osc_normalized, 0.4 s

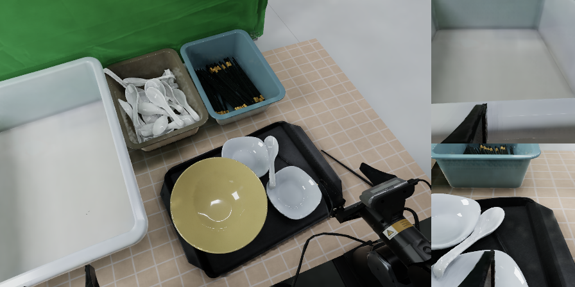R 175 -294 134, 95 2 -32, 2 -100 0, 100. L 177 288 169, 96 -5 -28, -5 -100 1, 100. Camera 85 38 676, 44 -16 -89, -35 -94 0

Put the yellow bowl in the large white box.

[0.000, 0.000, 0.000, 0.000, 0.000, 0.000, -1.00, 0.009, -0.117, 0.038, 0.143, 0.103, -0.211, 0.12]
